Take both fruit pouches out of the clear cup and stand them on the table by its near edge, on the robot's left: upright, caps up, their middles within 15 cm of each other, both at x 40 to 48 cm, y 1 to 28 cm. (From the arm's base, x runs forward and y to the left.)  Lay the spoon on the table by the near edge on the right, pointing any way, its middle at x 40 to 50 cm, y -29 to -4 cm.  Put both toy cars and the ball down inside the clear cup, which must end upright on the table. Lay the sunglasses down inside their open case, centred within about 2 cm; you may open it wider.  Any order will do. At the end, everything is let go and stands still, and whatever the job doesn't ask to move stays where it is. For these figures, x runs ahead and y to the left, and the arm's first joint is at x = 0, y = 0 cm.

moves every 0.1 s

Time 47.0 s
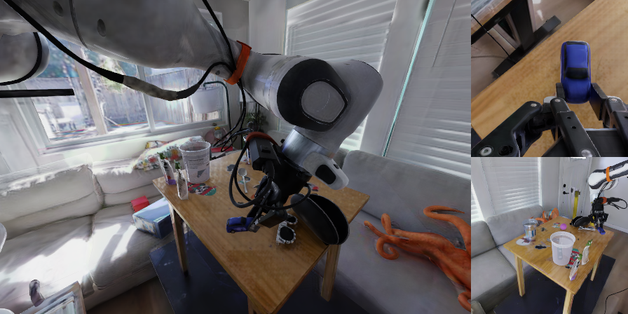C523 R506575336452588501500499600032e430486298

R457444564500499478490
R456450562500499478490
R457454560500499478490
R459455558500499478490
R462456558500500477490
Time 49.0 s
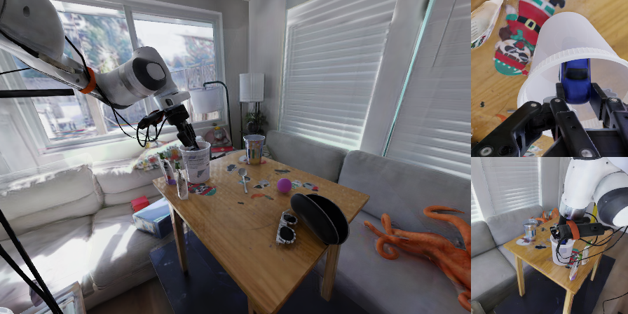C523 R463563412535594502496499600032e400479299

R508512500
R508507500
R508503501
R508501501
R508501501
R508501501
R508501501
R508501501
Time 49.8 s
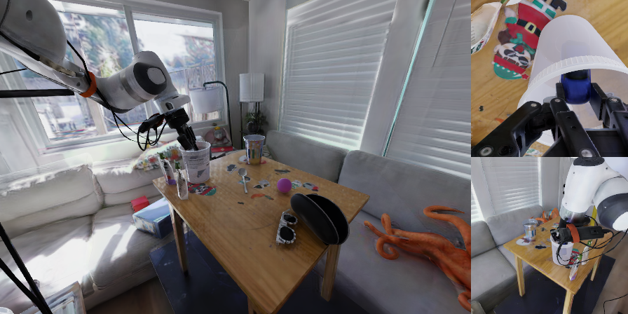C523 R463565412535594502496499600032e400479299

R508501501
R507501502
R505499502
R503499502
R501498502
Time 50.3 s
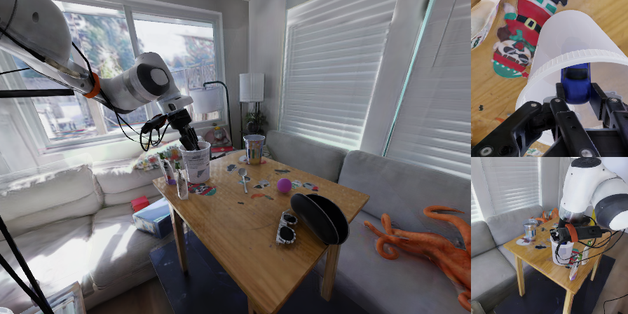C523 R464566412535594502497499600031e401479300

R501498501
R500498501
R500498501
R500498501
R500498501
R500498501
R500498501
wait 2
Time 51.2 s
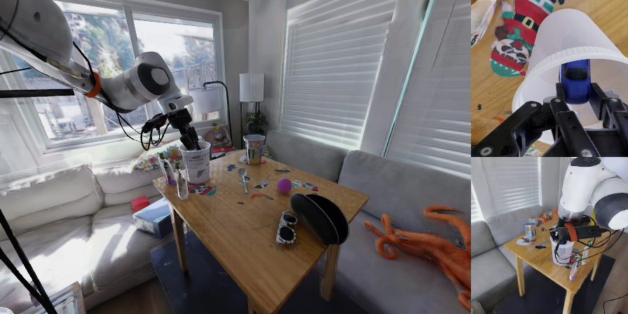C523 R465565413535594502497499600031e401479300

hold
R499500498
R499500498
R499499498499500501514
R499499498499500501509
R499488498499500500509
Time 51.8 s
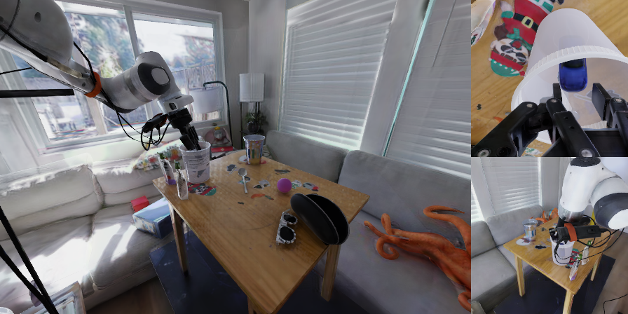C523 R465565413535594502497499600039e401479301

R499477498
R502456496498499501500
R504439494498498502500
R525446486497494505530
R545460479497491509530
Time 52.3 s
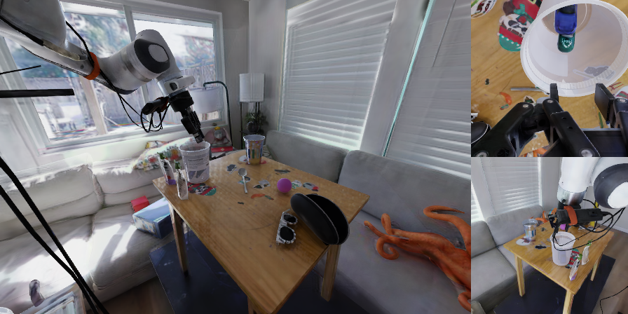C523 R470549412536593500496501600048e402479300

R562486473497489512526
R570505472497488514517
R571519475497487515509
R568525480497486515500
R567527483498486515500
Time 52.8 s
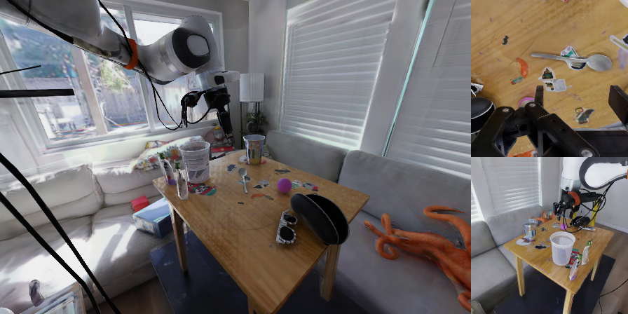C523 R499551399524597499484505599070e411481303

R566527485499486514500
R566526485500486514500
R567526485500486514500
R566525486501486514500
R566525488501487514500
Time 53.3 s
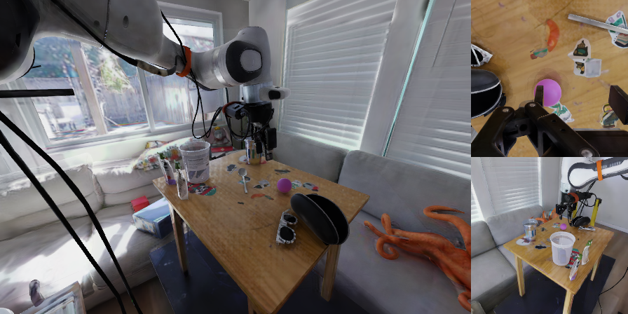C523 R526561388511599497470506595070e429488310

R556525493502488512500
R547525497502489510500
R530522504503492508500
R515518508503494506500
R504509510503496505500
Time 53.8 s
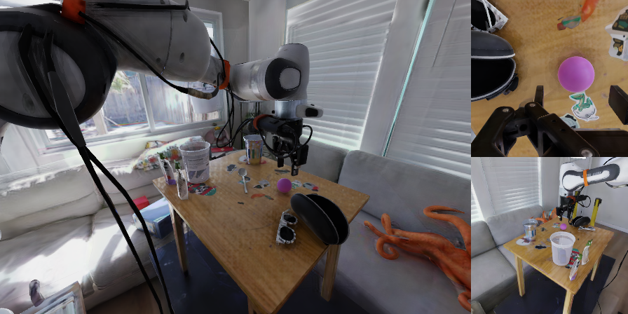C523 R542572384503600497462504593070e443498315

R498501510503496504500
R496496508503497503500
R495495508504497503500
R494496507503497503500
R493497507503497503500
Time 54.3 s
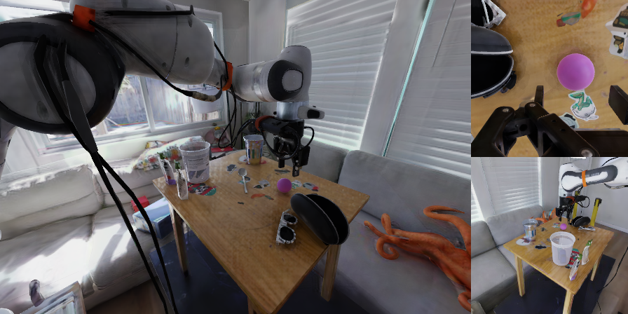C523 R542572385502600497462503592070e444500315

R493497507503497503500
R494497507503497502500
R494497507503497502500
R494497507503497502500
R494497507503497502500
R494497507503497502500
R495497505503498502500
R496497503
R497498501
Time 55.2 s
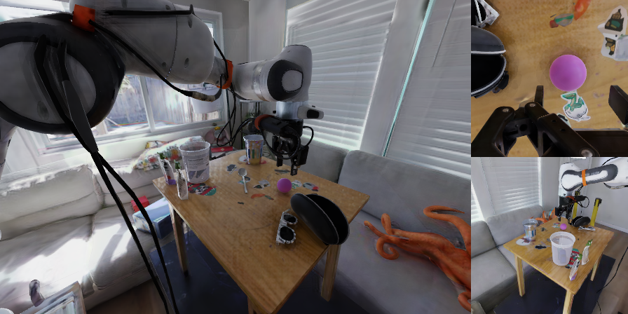C523 R541572386500600500459500591070e444500315

R498499499
R498499499
R499499498
R499499498
R499499498
R499499498
R499499498
R499499498
R498499499
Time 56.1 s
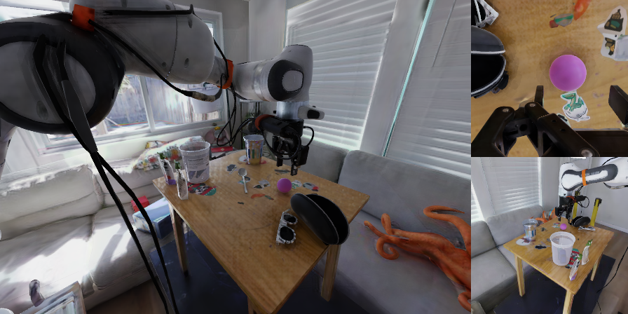C523 R541572386500600500459500591070e444500315

R498499499
R498499500
R498499499
R498509498
R497519496
R497528496
R498534498
R500532500
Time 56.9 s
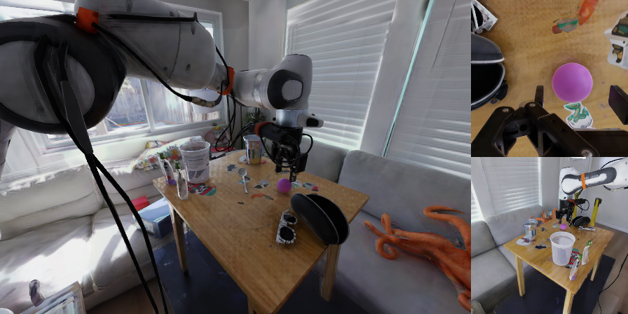C523 R540578385498600499459500591070e444500315

R500528501
R501524502
R502521502
R502516502
R502511502
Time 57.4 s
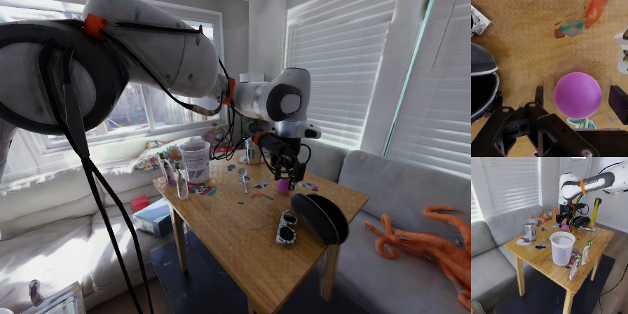C523 R540585385498600499459500591070e445500315

R502507503501500498460
R502506503501500498460
R502505503501500498460
R502505503501500498460
R502505503501500498460
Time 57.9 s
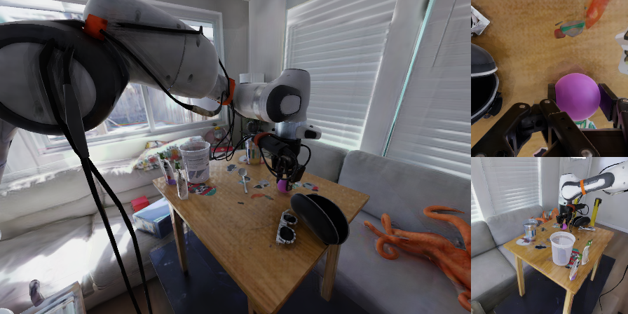C523 R540586385499600499459500591048e445500315

R502505503501500498460
R501505502500500499460
R500505501
R500505501
R500505501
R500505501
R500505501
R500505501
R500505501
R500505501
R500493501
R500481501
R486461505500497499490
R473442509500494500490
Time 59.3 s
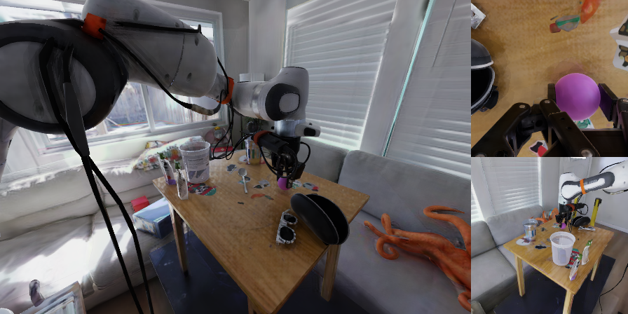C523 R540583387500600500458500591048e443499315

R454429512499490500490
R440424514499487501490
R432427514499485501490
R428433512499484501490
R425441510499484502490
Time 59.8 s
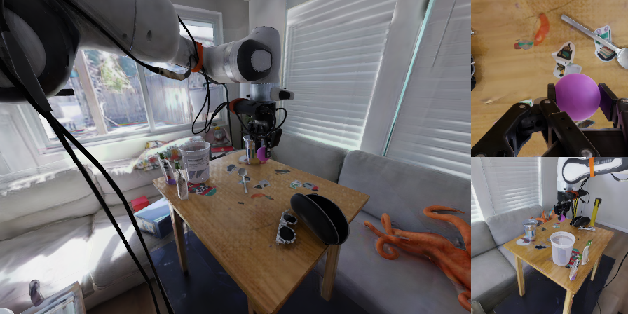C523 R520558396501600501444500583048e432491313

R423447510498484502490
R420456511498484502490
R417463513498483501490
R414476513499483501490
R413485513499484501490
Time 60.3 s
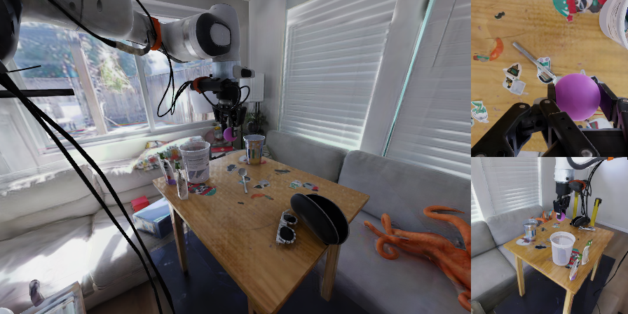C523 R492545406501600501428500569048e419484310

R413495512498484501490
R415501512498485500490
R430516509499487500490
R445527506500490500490
R468537500500494499490
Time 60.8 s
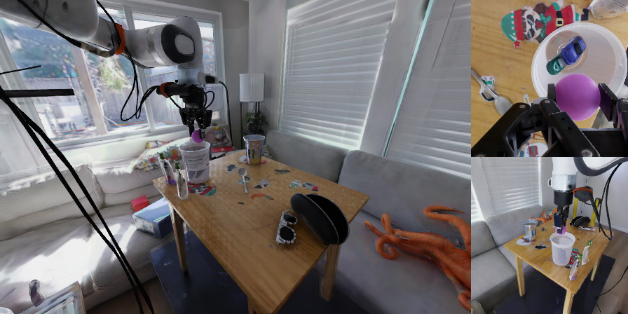C523 R464550414499600499416500555048e410481307

R485542495
R495536493
R499527492
R500517493
R501512494
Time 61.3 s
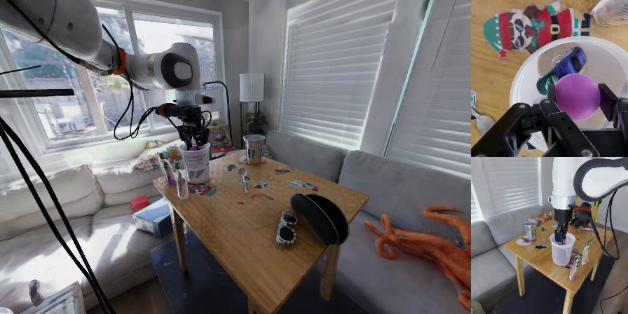C523 R461565413499600499416500554048e409481307

R502504495
R502499495
R502494496
R502493496
R502492496
R502492496
R502492496
R502492496
R502492496
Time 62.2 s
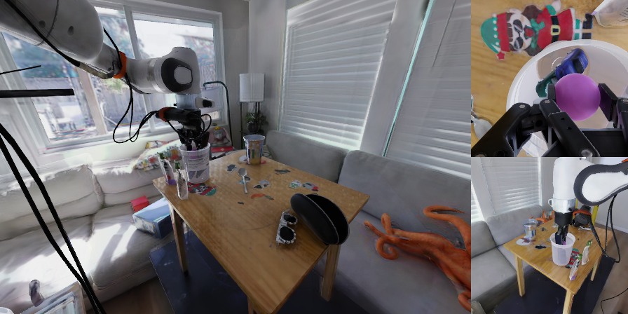C523 R461567413499600499416500554048e409481307

R502493496
R502495496
R500498497
hold
hold
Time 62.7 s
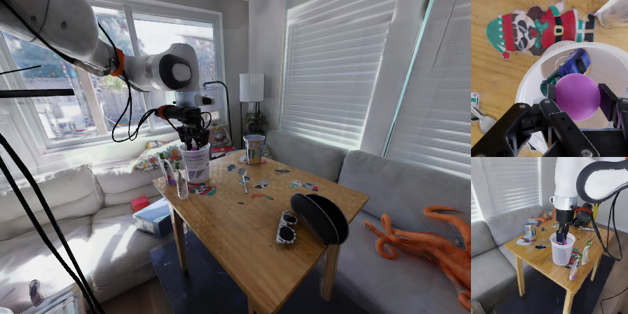C523 R461565412500600500416500554048e408481305

hold
hold
hold
hold
R501500501500500500514
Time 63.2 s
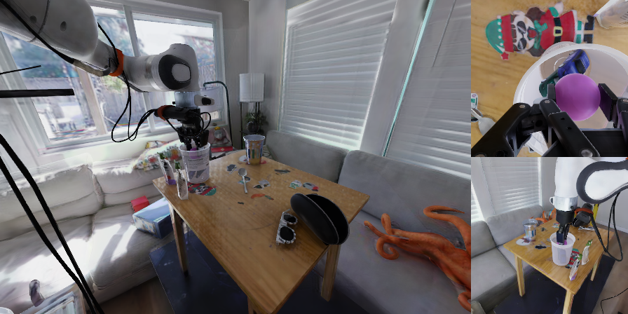C523 R461565412500600500416500554048e408481305

R501500501500500500509
R501488501500500500509
R501477501
R504454500500499500500
R507436497499498501500
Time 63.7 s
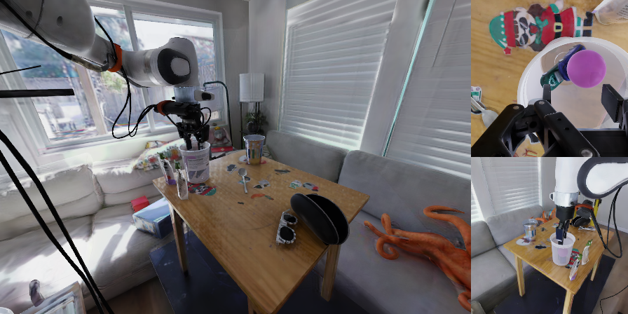C523 R462559413501600501415501553056e408480305

R529437492499491501475
R550446489499485502475
R569475486498480502479
R579500486497476502488
R576530490497475503500
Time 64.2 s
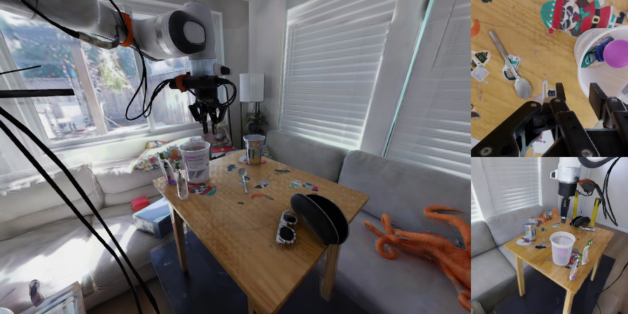C523 R481544406502600503406501534032e412481305

R571549493496474502500
R563560497497475501500
R558563499498476500500
R546557501498480499500
R537552500499484499500
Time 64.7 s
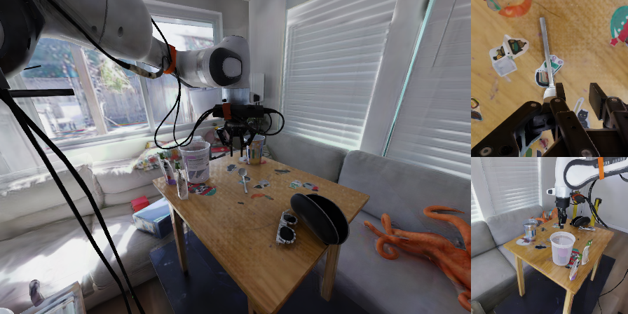C523 R502565403499600501400499506032e424487311

R524540501499489499500
R515530502499493498500
R509518502498496498500
R505509501498498498500
R504505501
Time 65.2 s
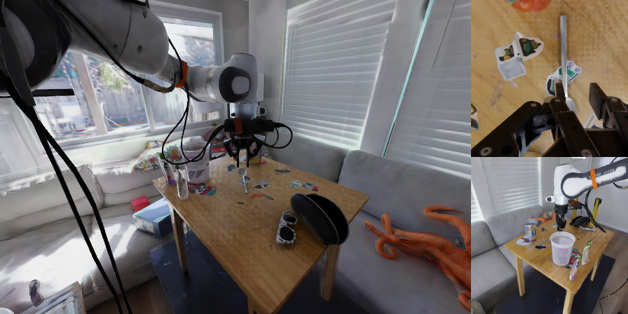C523 R506574403498600501400498499032e428489313

R504503502
R504503502
R504503502
R504503502
R504503502
R503503502
R503503502
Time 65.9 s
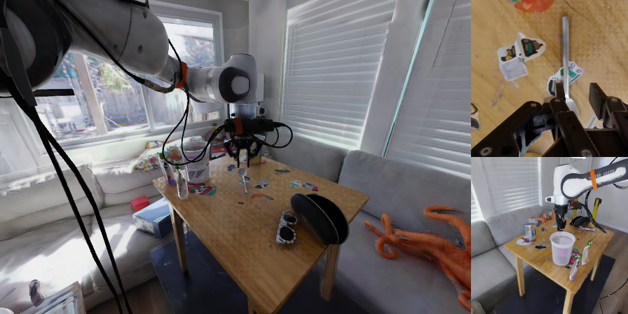C523 R506574403499600500400499498032e428489313

R502503502
R502502502
R502501501
R502501501
R502501501
R502501501
R502501501
R502500501
R502500502
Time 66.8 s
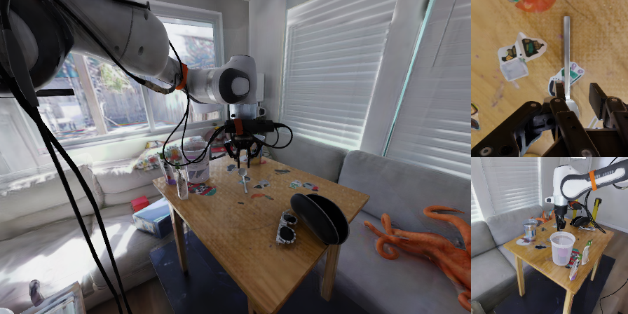C523 R507575403500600499400500498032e429489314

R501500502
R501499502
R501499502
R501499501
R501499501
R501499501
R500508505500497500500
R499516508500494500500
R499522508500493500500
R499524506500494500500
R499523502500496500500
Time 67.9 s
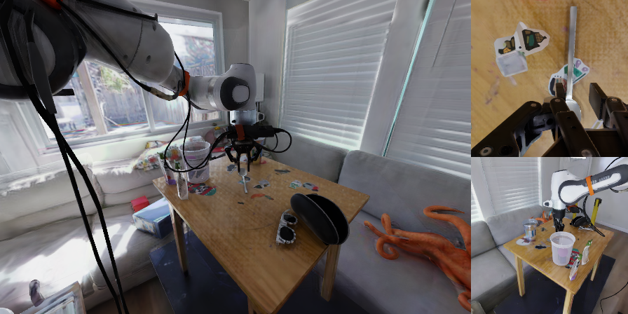C523 R507581406500600499400500492032e430491316

R499521499
R498520497
R498519497
R498518496
R498517496
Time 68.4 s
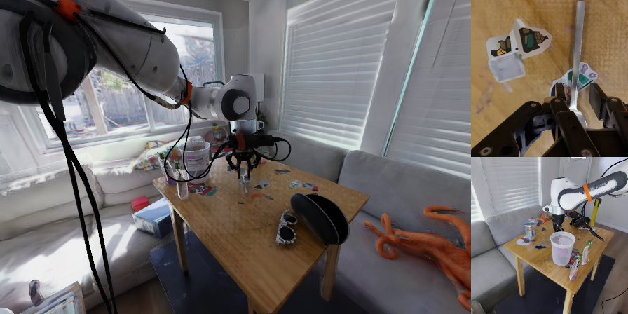C523 R507588406500600499400500491032e432492317

R498513496
R498509496
R498506497
R498504497
R498502497500500500468
